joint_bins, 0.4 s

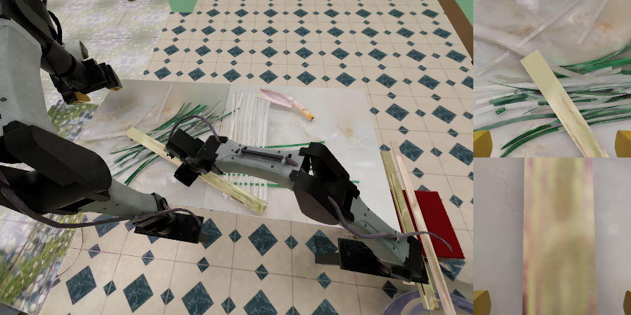R joints 72 146 125 -35 3 4, 195 280 40, 21 52 -83, 93 -38 0, 76. L joints 33 85 99 -78 0 -1, 276 489 285, 36 25 -90, 57 -82 0, 70. Camera -55 36 619, 46 14 -88, 16 -98 -7

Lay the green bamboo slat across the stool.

129 129 130 127 129 129 207 128 128 128 128 128 128 190
